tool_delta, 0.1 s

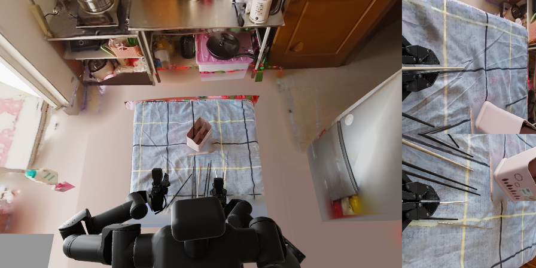R 80 1353 265, -4 77 64, 100 -1 7, 4. L -220 1315 301, -1 77 64, 100 -1 3, 15. Camera 1377, -1 92 39, 100 1 0

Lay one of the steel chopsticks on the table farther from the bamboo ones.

R527499472501502502496 L500500500500500500502
